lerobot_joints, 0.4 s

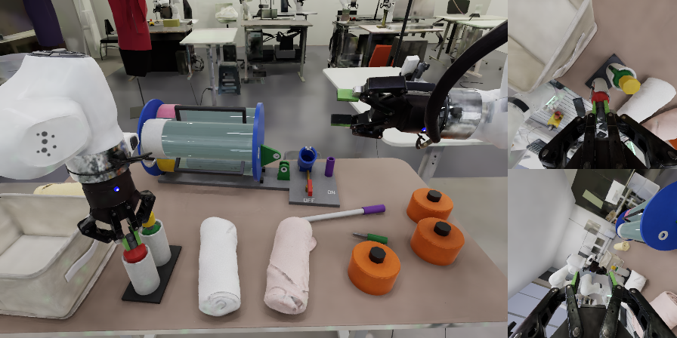R joints 45 -43 -40 -151 77 123 -53, 406 -192 359, 19 98 0, 44 -8 -90, 65. L joints -15 -38 -19 -154 -13 116 -68, 281 208 146, -1 1 -100, 69 -72 -1, 17. Camera -94 -39 568, 82 1 -57, 0 -100 -2
{"right_j1.pos": 45.0, "right_j2.pos": -43.2, "right_j3.pos": -39.8, "right_j4.pos": -151.4, "right_j5.pos": 76.8, "right_j6.pos": 123.0, "right_j7.pos": -53.2, "right_grip.pos": 75, "left_j1.pos": -14.6, "left_j2.pos": -38.0, "left_j3.pos": -18.7, "left_j4.pos": -153.7, "left_j5.pos": -13.0, "left_j6.pos": 116.4, "left_j7.pos": -67.8, "left_grip.pos": 20}

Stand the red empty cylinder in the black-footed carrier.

{"right_j1.pos": 45.0, "right_j2.pos": -43.2, "right_j3.pos": -39.8, "right_j4.pos": -151.4, "right_j5.pos": 76.8, "right_j6.pos": 123.0, "right_j7.pos": -53.2, "right_grip.pos": 75, "left_j1.pos": -14.7, "left_j2.pos": -37.0, "left_j3.pos": -19.1, "left_j4.pos": -155.2, "left_j5.pos": -13.4, "left_j6.pos": 119.0, "left_j7.pos": -67.8, "left_grip.pos": 0}
